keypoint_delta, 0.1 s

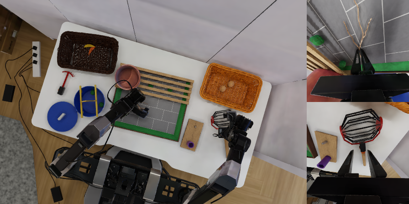R 368 1300 -92, 6 99 14, 100 -6 -2, 41. L -106 1392 51, 13 98 17, -58 21 -78, 6. Camera 1415, 0 100 4, 100 0 0

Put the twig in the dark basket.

R520523469497501450487506463 L500500500504498505497501495
